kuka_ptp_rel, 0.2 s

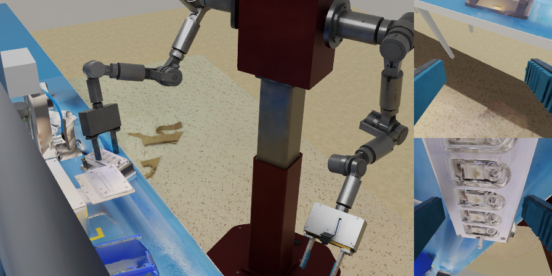R joints 131 -86 122 67 4 -105 -115, 349 -484 84, 18 31 -93, -98 6 -17, 74. L joints -78 -89 105 -102 20 43 -22, 469 381 99, 76 2 -65, 0 -100 -3, 74. Torso joints 305. Base. Camera 1563 779 1186, -70 -49 -52, -57 82 0

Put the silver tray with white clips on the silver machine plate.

R: PTP_REL {A1 -0.04, A2 0.00, A3 0.02, A4 -0.66, A5 -0.06, A6 0.50, A7 -0.02}
